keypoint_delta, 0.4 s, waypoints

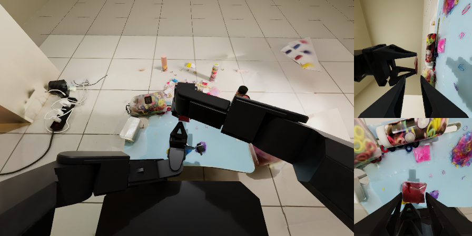R 35 536 331, 2 100 4, 99 -2 -13, 51. L 16 538 284, 11 -4 99, -1 100 4, 32. Base. Camera 646, 1 86 52, 100 -1 0

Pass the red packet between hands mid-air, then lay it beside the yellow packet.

R499496502503500500495501501 L506500497502496500501505501 B500500500
